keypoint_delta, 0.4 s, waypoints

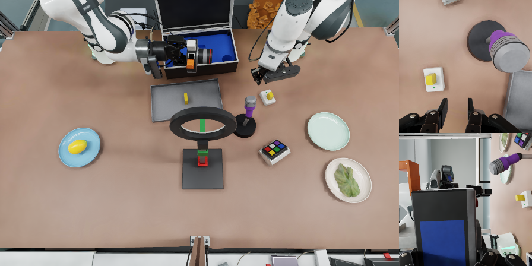R -24 621 551, 100 -1 -7, 2 100 0, 73. L 261 726 486, 2 100 0, -98 2 -22, 32. Camera 943, -1 94 33, 100 1 0

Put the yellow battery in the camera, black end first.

R500501500501540500499459500 L567566521491499495498501505
